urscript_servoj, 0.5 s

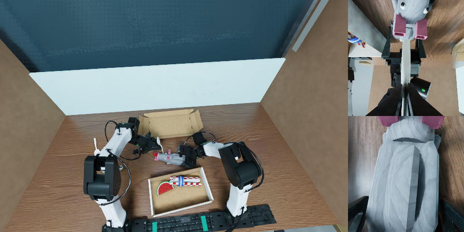R joints 16 110 54 -16 -38 -57, 320 -54 17, 7 66 -75, 98 -18 -6, 75. L joints -8 110 85 -64 54 -95, 339 72 161, -8 -79 -60, 100 -7 -5, 7. Camera -45 9 872, 65 -4 -76, -8 -100 -2
servoj([0.2822, 1.9180, 0.9450, -0.2851, -0.6592, -0.9870]) # right
rq_move(47) # right
servoj([-0.1334, 1.9159, 1.4807, -1.1243, 0.9368, -1.6612]) # left
rq_move(235) # left

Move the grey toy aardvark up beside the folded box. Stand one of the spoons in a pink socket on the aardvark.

servoj([0.2864, 1.9013, 0.9725, -0.2970, -0.6302, -0.9828]) # right
rq_move(161) # right
servoj([-0.1341, 1.9382, 1.4820, -1.1299, 0.9417, -1.6619]) # left
rq_move(255) # left
